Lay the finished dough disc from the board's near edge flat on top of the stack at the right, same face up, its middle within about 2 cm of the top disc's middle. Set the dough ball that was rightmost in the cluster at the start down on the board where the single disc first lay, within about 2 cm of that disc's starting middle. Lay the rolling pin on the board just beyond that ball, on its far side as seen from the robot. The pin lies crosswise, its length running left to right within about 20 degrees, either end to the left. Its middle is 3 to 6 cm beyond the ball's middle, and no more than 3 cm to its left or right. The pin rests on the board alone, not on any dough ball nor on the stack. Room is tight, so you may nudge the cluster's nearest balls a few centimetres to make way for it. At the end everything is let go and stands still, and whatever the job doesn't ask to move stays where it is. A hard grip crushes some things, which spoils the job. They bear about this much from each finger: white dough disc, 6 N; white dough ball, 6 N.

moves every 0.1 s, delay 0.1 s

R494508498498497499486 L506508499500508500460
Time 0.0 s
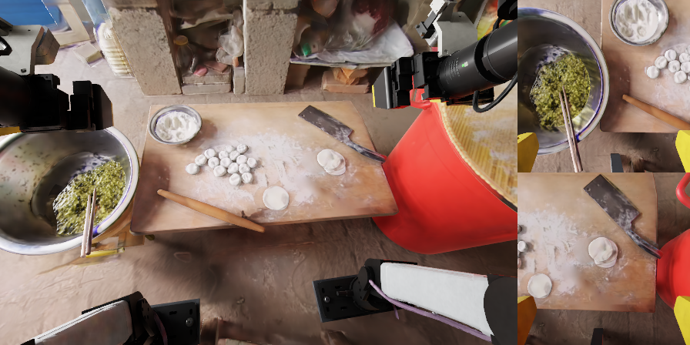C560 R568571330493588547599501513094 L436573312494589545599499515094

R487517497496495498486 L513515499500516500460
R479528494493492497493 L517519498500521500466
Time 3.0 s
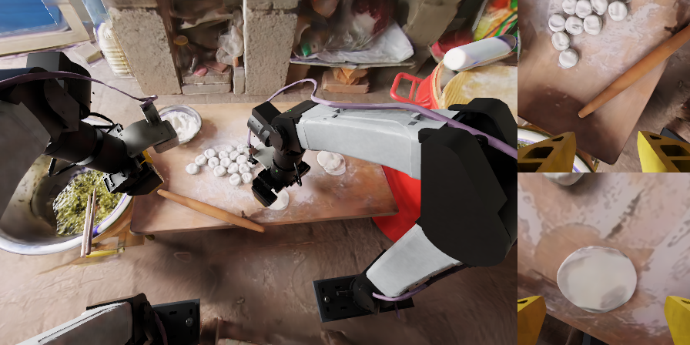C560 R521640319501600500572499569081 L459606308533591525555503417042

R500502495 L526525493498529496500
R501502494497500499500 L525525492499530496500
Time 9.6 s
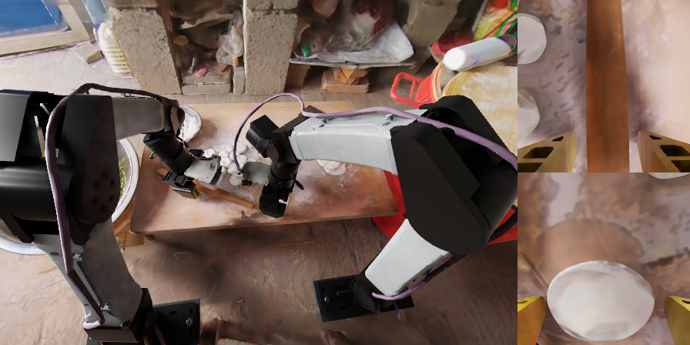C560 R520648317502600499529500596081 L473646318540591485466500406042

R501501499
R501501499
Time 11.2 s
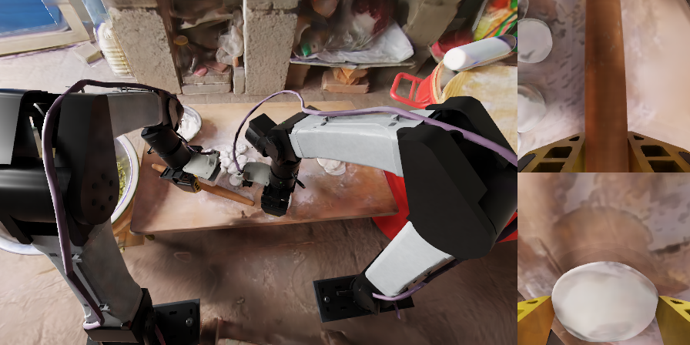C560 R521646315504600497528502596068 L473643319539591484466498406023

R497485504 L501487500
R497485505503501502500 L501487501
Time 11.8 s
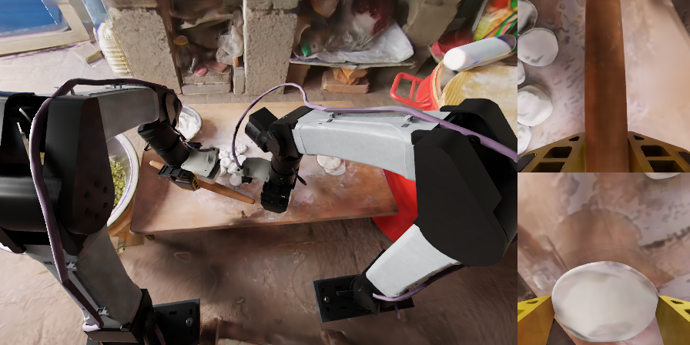C560 R520642316503600498528501596068 L473639318539591485466499406023

hold
hold
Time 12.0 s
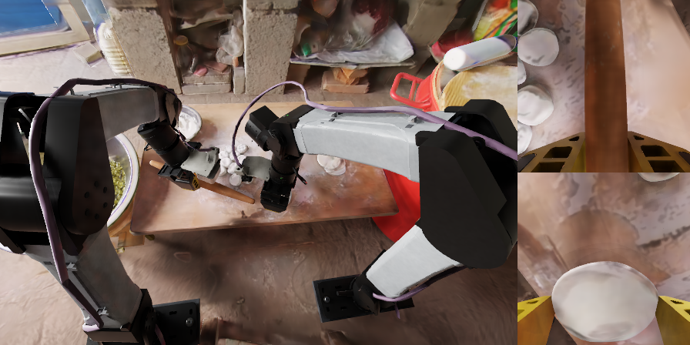C560 R520641316503600499528500596068 L473639318539591485466499406023

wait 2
R506499505
R512498510500499500500
R523497519500497500500
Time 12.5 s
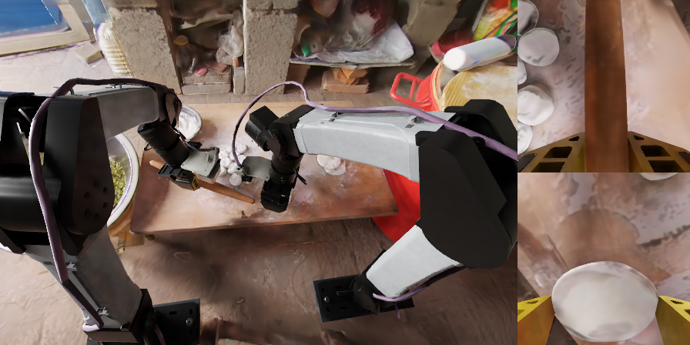C560 R521641316503600499528500596068 L473638318539591485466499406023

R531495526500495501500
R526495522500494501500
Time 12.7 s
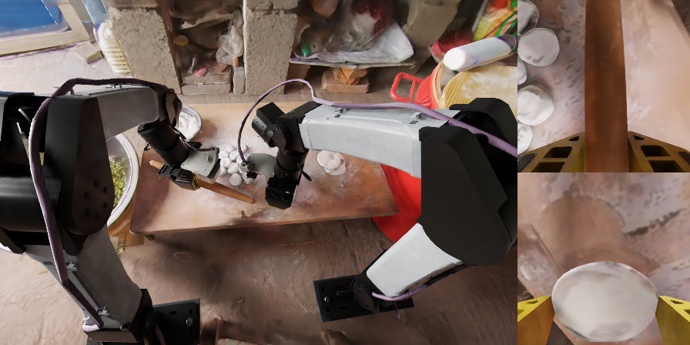C560 R525640319503600499529500596068 L473638318539591485466499406023

R526496521500492500500 L506500499
R527497521499491500500 L512500498500498499490
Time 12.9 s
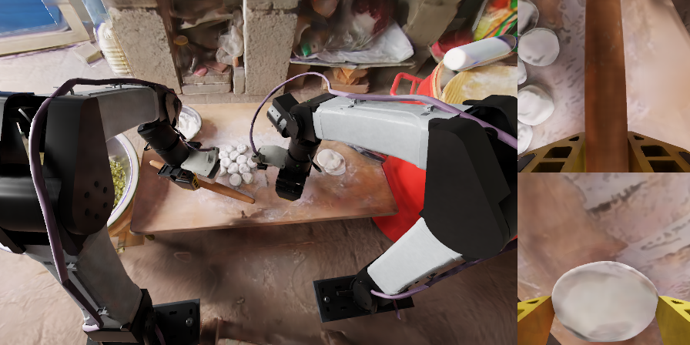C560 R530639323503600500530500596068 L473638318539591485466499406023

R527498521499491500500 L514499498
R532500523499492500500 L523499496500493499504
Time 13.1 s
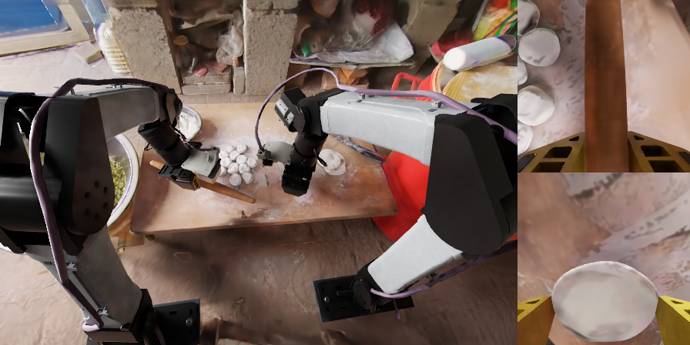C560 R532638326503600500527499596068 L473638318539591485466499406023

R533504522497491499500 L530498494500488499500
R531506520496491499500 L531497493500486499490
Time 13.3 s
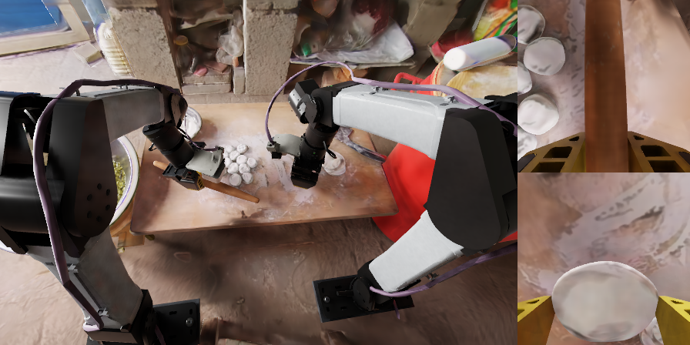C560 R539637331502600502526498597068 L476639318539591486468499405023

R532508522496491499500 L534497496500483499490
R532508522497490499500 L536498499501480499504
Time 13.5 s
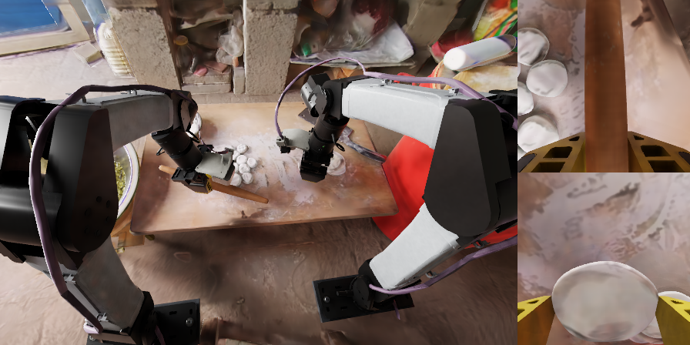C560 R543636334502600502525498597068 L480638317539591487472499404023

R530509519497491499500 L534500499500480498500
R531512520497491500500 L537500501501479498490
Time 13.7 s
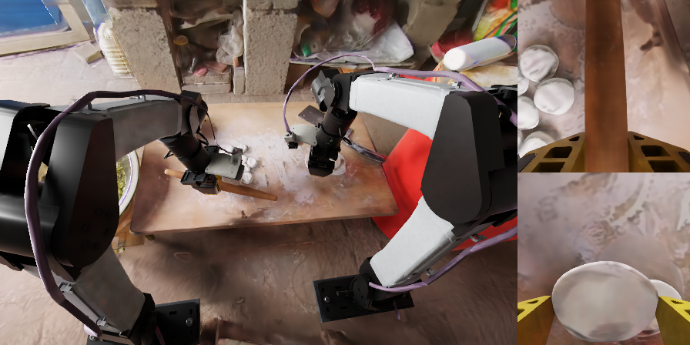C560 R549636340503600502522498597068 L487638316539591491481499402023

R532515521496492500500 L539500504501477498490
R527515518496493500500 L533501505502480498504
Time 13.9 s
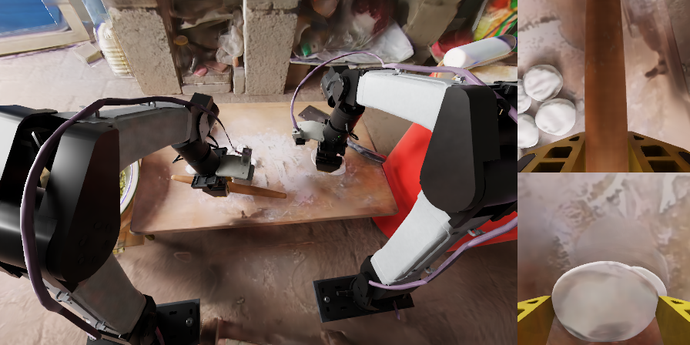C560 R554637343503600502520497598068 L492638315540591494489498401023

R520520512496494500500 L536503508502478499500
R513524506497494500500 L536505511502476500490
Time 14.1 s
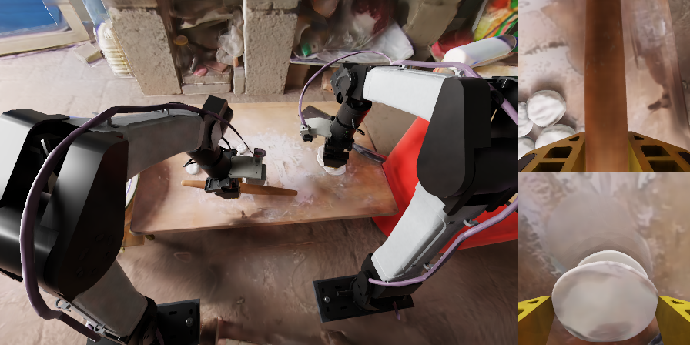C560 R558638346503600502520498598068 L498638314541591496495498400023

R508523504497495500500 L529505512503479500490
R505519503498496500500 L527508514503480500504
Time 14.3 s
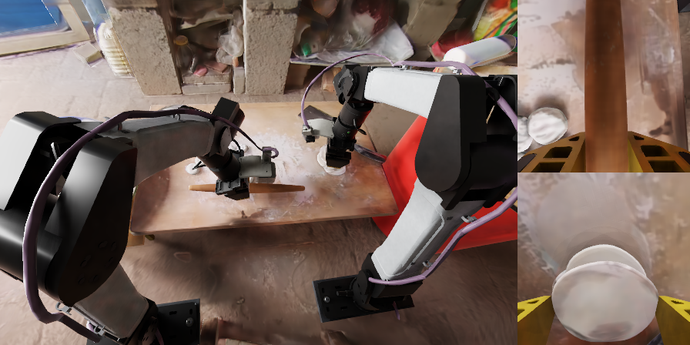C560 R560640347503600501517499598068 L505638315541591500506497400023

R504514501498497500500 L522511516503481501500
R503511500 L520513517503482501490
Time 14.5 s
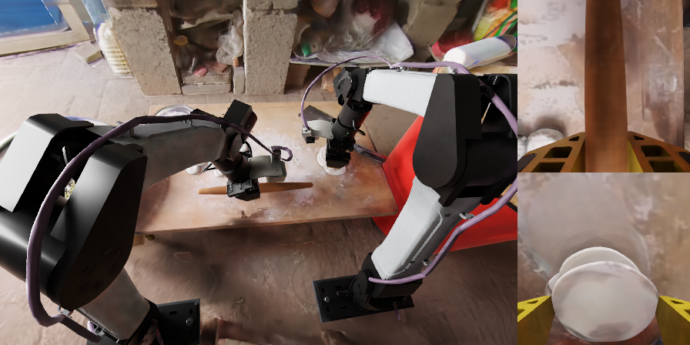C560 R560642348503600501516499599068 L509638316542591503514497401023

R503511499 L518515515502485502490
R503511498 L514516515502489502504
